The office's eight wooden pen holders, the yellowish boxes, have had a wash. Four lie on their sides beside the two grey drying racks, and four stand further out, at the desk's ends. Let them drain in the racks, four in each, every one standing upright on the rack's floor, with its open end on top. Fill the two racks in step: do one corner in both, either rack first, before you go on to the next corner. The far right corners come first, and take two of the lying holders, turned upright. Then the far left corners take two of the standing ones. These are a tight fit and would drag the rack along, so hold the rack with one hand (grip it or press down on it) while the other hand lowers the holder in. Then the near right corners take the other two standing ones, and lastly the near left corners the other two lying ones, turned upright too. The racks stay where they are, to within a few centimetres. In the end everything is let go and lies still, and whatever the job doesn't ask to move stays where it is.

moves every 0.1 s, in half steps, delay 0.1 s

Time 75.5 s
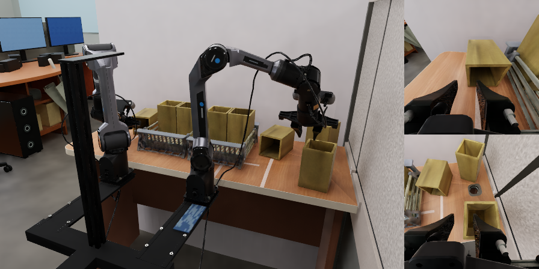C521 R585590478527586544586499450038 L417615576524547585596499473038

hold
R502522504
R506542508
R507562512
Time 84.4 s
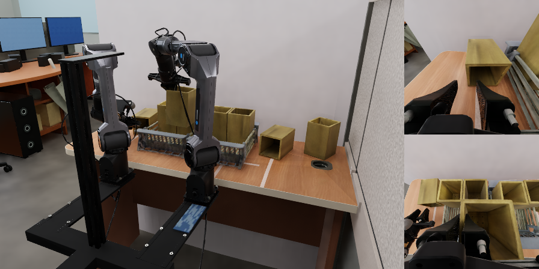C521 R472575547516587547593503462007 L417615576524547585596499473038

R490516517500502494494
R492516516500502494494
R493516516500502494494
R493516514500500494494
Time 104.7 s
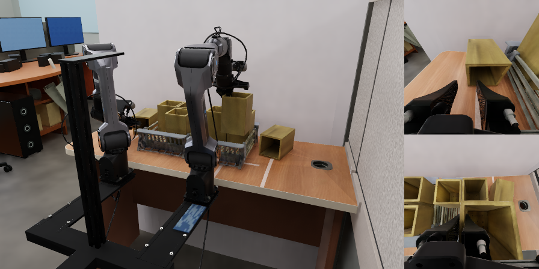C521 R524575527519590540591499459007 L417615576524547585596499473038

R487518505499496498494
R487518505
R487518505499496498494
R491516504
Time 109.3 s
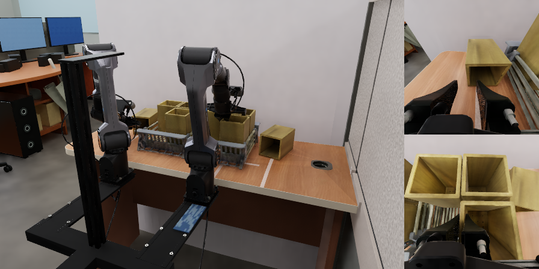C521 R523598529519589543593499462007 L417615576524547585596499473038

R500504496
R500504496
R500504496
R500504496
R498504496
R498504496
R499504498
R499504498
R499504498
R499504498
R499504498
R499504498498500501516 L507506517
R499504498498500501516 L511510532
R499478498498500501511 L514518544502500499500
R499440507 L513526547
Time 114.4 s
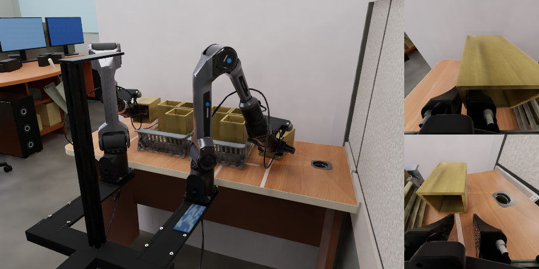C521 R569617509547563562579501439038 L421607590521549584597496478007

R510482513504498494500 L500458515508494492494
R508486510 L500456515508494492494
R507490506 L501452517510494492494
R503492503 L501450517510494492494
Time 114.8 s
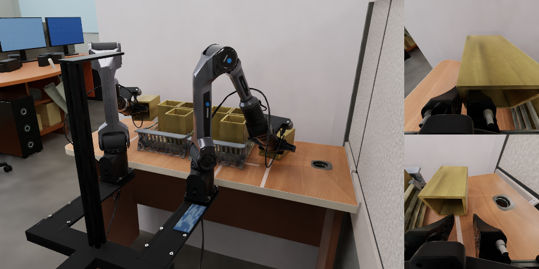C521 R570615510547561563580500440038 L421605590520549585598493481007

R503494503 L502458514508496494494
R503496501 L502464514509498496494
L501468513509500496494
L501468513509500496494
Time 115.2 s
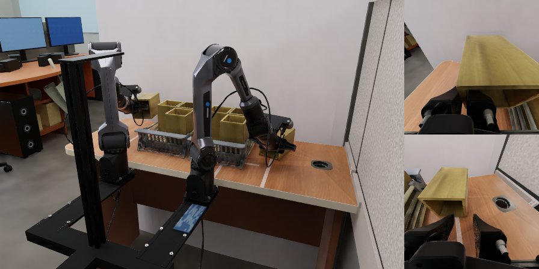C521 R571615510548561564580500440038 L422604590519549585598492483007

L501468513509500496494
L499468513510500498494
L500472511508500499494
L501480508
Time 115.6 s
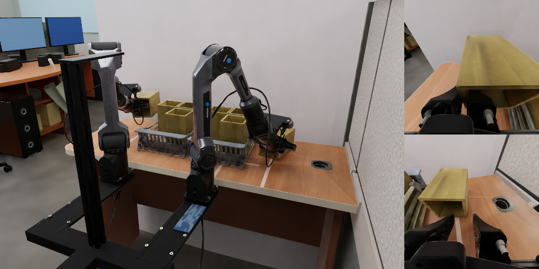C521 R571615510548561564580499440038 L421602591519547586598492483007

L502490504
L501496502
hold
hold
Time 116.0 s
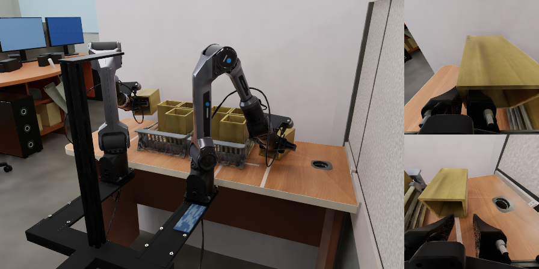C521 R571615510548561564580499440038 L422600592519546587598491483007

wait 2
L501490502500496496494
L504480505499492492494
L509466507498486484494
L511460506496480480494
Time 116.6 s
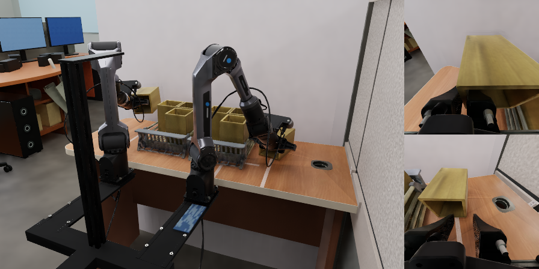C521 R571615510548561564580499440038 L422597593518544588598489485007

L519452505495476472494
L527446502493472466494
L543446493490470461494
L553450487490472459494
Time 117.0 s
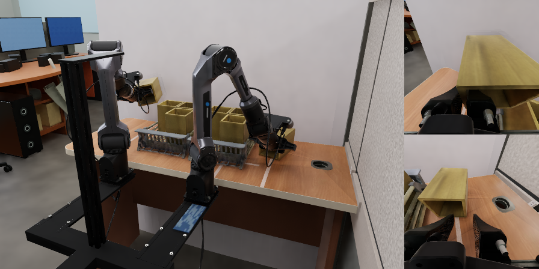C521 R571615510548561563580499440038 L428587593514543589596472499007

L564464476486476460494
L567474468484480461494
L555486471485486469494
L556488468484488472494
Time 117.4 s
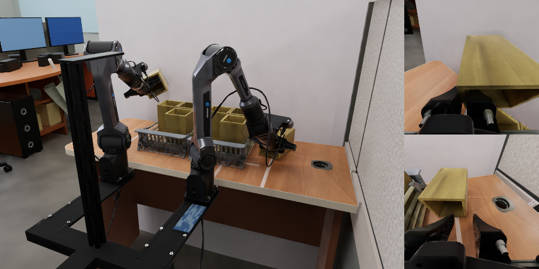C521 R571615510548561563580499440038 L439582590513545588588454510007

L563488463482490473494
L564486461482490473494
L564484456481492475494
L563482454481492475494
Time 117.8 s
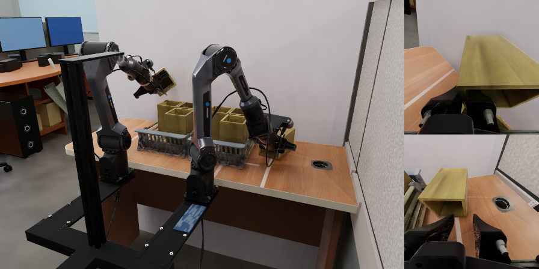C521 R571615510548561563580499440038 L450579584517550585579441519007

L563482453480494478494
L563482448477494477494
L561482444476496478494
L561480443475498480494
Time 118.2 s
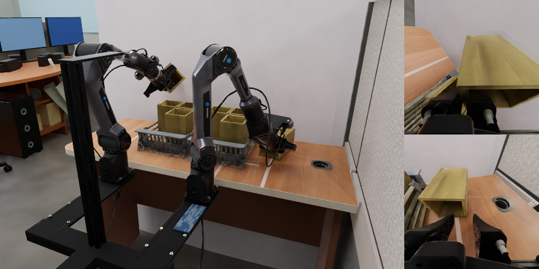C521 R571615510548561563580499440038 L462574576522555581568432528007

L540490460482498488494
L536490457481500491494
L541488448478500489494
L552484437475500487494
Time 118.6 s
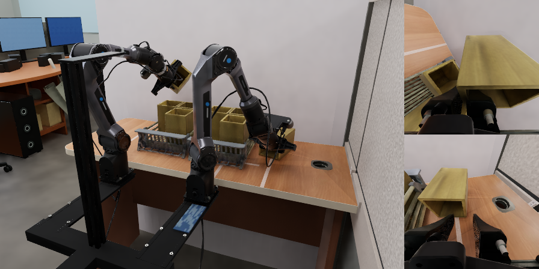C521 R571615510548561563580499440038 L470571569527560575560429536007

L537490452481500491494
L533490450481500491494
L535490442477502492494
L545486430474502489494
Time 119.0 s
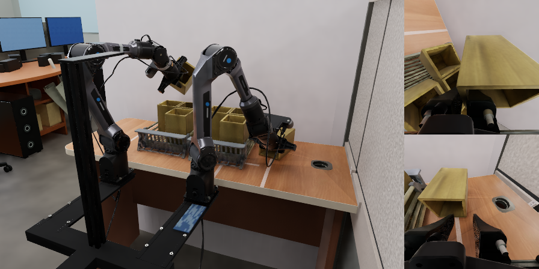C521 R571615510548561563580499440038 L478567560532565569553428544007

L529492449481502495494
L527494445478502494494
L529492438475502493494
L533490428473504492494
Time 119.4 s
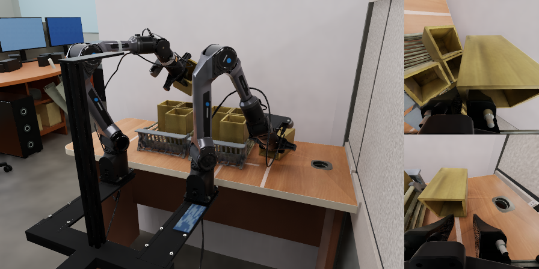C521 R571615510548561563580499440038 L485564550538571559547430554007

L533488422470504491494
L531490418468506491494
L526492427471506492494
L524494423468506491494
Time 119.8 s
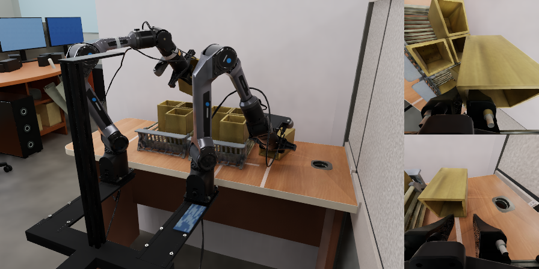C521 R571615510548561563580499440038 L491560539545575549542434563007

L525496418465506493494
L518498432470506495494
L518502428468508496494
L520504423464510496494
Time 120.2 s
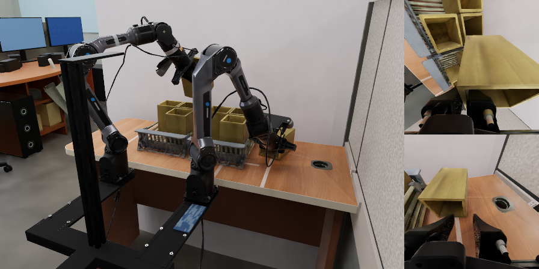C521 R571615510548561563580499440038 L496557526552579534538444574007

L522512422457508496494
L522522426454508499494
L520540444457504505494
L520552459458502509494
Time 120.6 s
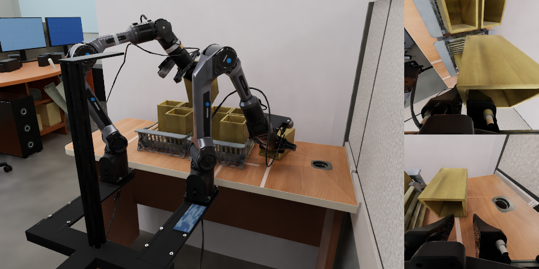C521 R571615510548561563580499440038 L499556516556581517536457583007

L521562476460498512494
L519570488461498516494
L516572496465498519494
L513568499471500518494
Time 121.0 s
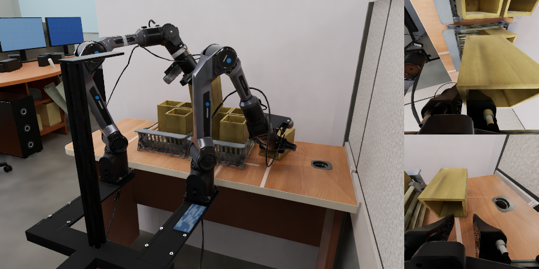C521 R571615510548561563580499440038 L504562514555584502534475591007

L509558501476500516494
L503544497483502511494
L501536497485504511494
L501534497487504510494
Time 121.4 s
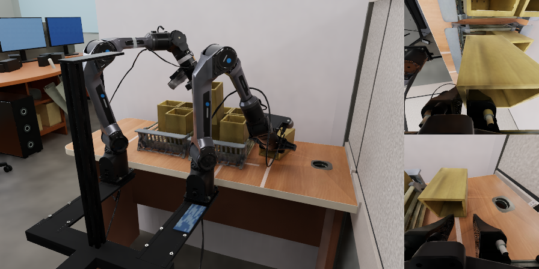C521 R571615510548561563580499440038 L507568515551586495532486594007

L501534497487504512494
L501532497489506511494
L501528497489506509494
L501528497489506509494
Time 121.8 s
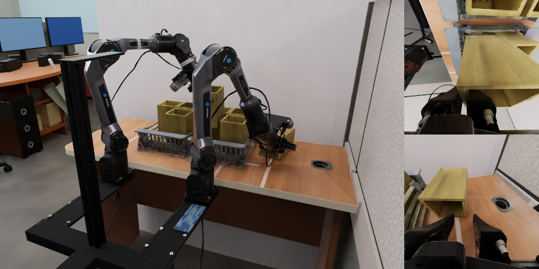C521 R571615510548561563580499440038 L508572517549587492531491595007

L498524496490506508494
L497518493492506508494
L494514492494508507494
L494512490496508506494
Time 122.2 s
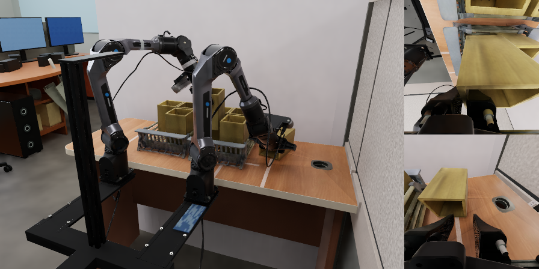C521 R571615510548561563580499440038 L509573517548587491530493595007

L494512490496506506494
L494514490496506506494
L492512492495506504494
L495510493495504504494
L496506495
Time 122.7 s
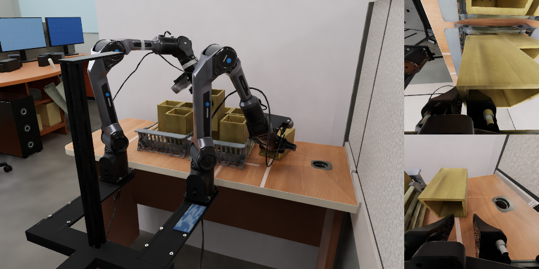C521 R571615510548561563580499440038 L508574517547588489533495594007

L497504497
hold
hold
hold
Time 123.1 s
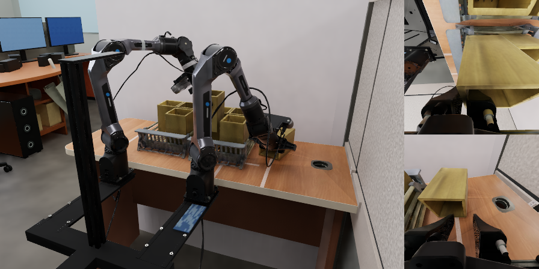C521 R571615510548561563580499440038 L508574516546588487533496594007

L507510501
L513520501499502503494
L518528501497502503494
L519532503
L515532500
L511534500
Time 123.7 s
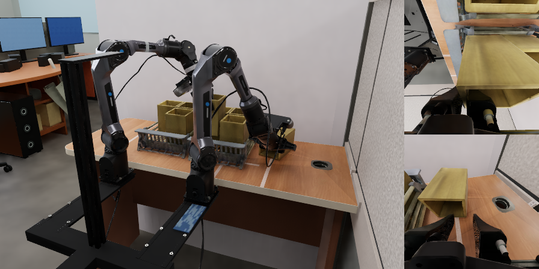C521 R571615510548561563580499440038 L510579517544589485533499594007

L508536499
L506538500
L506544500
L503550501
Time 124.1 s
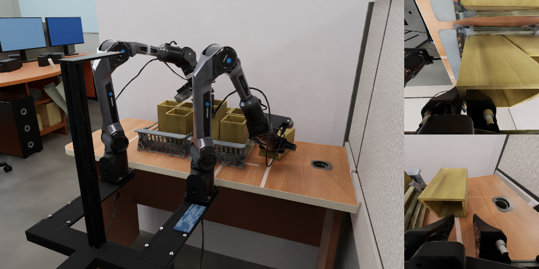C521 R571615510548561563580499440038 L510584517544588485534499594007

L503540501
L503532503
L503528503
L502528504
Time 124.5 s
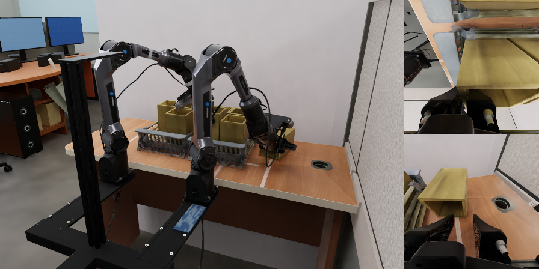C521 R571615510548561563580499440038 L510591517544589485534499594007

L502524504
L503518503
L503516503
L503516503
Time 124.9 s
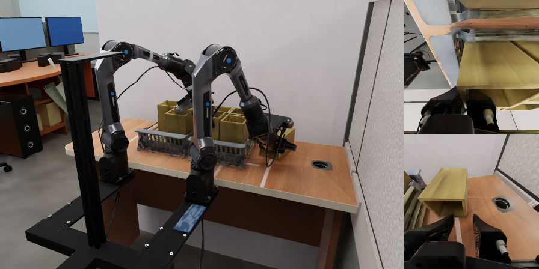C521 R571615510548561563580499440038 L510594516544589485534499594007

L502518504
L502516504
L502510504
L501506502
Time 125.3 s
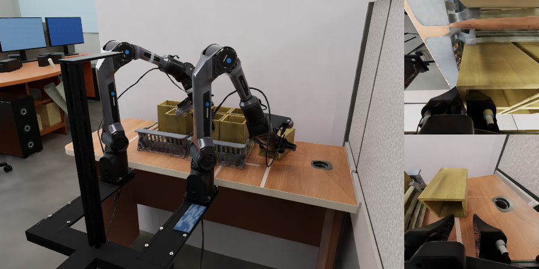C521 R571615510548561563580499440038 L510596516544589485535499594007

L501506502
L501504502
L501504502
L501504502
L501504502
L501504502
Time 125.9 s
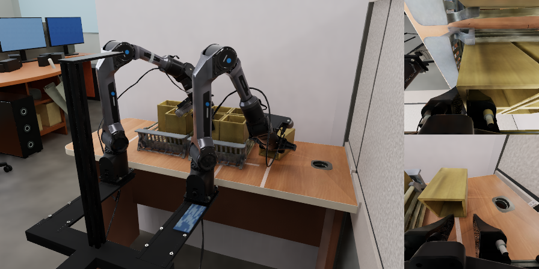C521 R571615510548561563580499440038 L510597517544588485535498594007

L500504500
hold
L499504503
L499504503
hold
R509510516 L500504500500498500515
R519522531502502499500 L500504500500498500515
R528534541 L497488499498500501512
R533540543 L494470496
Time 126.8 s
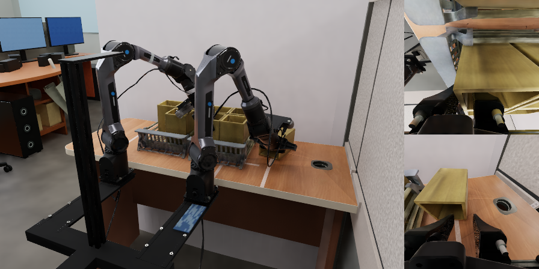C521 R573616513548560563580499440038 L511597517545588487533497594021

R530536542 L491454495
R527530539 L490444496
R517520525502498499486 L488438496
R508510514502498499486 L486436497
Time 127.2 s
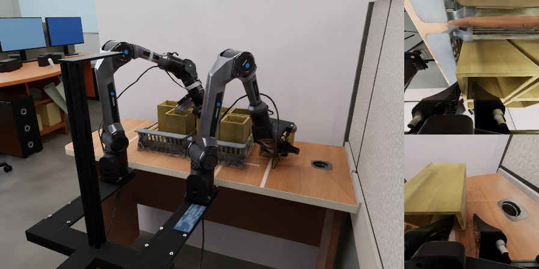C521 R577622519549561563579500439035 L511592518546588486533498594022

R500504506502498499493 L480436499503500501500
R499504503 L475436502504498500500
R499504503 L461440512507494501500
R499504503 L451444518509490501500
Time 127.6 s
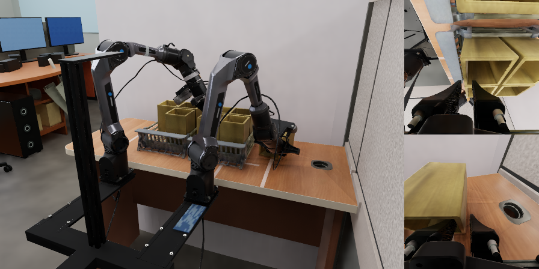C521 R578622520549560563580499439024 L509584518547588488532496595022

R499502503500500500476 L433460527512486502500
R498502501500500500476 L421472535512484502500
R500502500500500500490 L420486533510486503500
R500502500500500500494 L420494531509486505540
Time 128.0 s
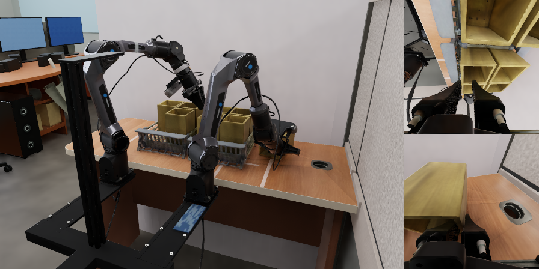C521 R578623521549560564580500439007 L500578524548587497523490597022

R500502500500500500494 L417496530509488507540
R498502501500500500494 L412496532509488507540
L436496518505494507540
L436500518505494507531
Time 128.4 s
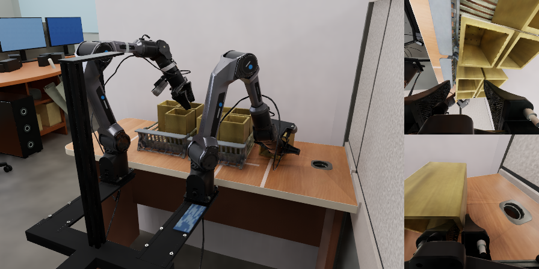C521 R578623521549560564580500439007 L488577531547588507513485598077

L430504518506492508515
L416506526508488508500
L435504516507492506500
R499484498 L434508514505492507500
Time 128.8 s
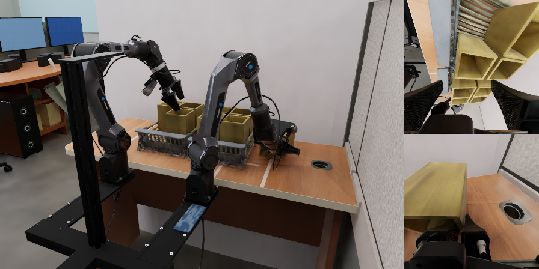C521 R578623521549560564579500439007 L477579537545588514505481598099

R499468498 L428512514503492507500
R500454500 L418514521505490507500
R502456504 L439508510502494506500
R506442508506500498494 L441514505500496504500
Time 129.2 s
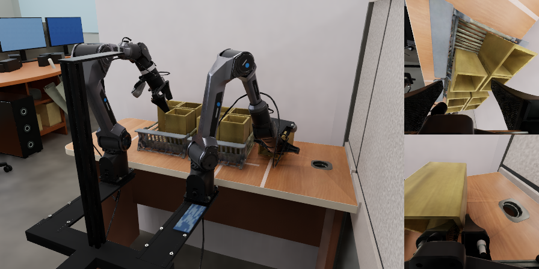C521 R577621519547563562580499440007 L467581541541589519499479598099

R511428511507500495494 L437520504499494503500
R511416511508502494494 L424526505497492503500
R511428511508502494494 L444518501
R510430513511506495494 L445520499496496502500
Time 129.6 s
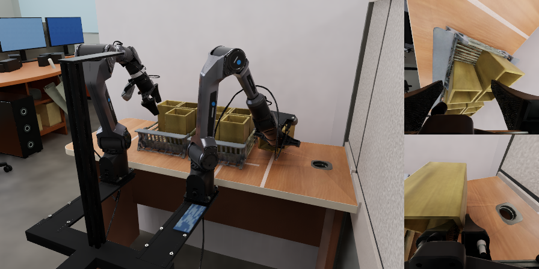C521 R577614520548563562580499439007 L456585544538590522494478597099

R511426515514512497494 L441526498494496502500
R511416517516514496494 L430534498492494501500
R512428514513512495494 L449526497494498500500
R512436513511510495494 L448526495494498500500
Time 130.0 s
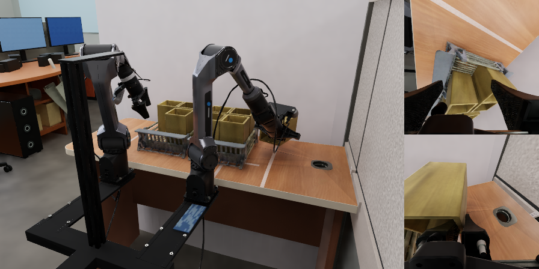C521 R577607521551560561576502435007 L445589546536590524489479597099

R509444511511508495494 L442530496493498499500
R509444511511508495494 L429536497491496499500
R508448510510506494494 L450526495493498499500
R510456509508504494494 L452524494493498499500
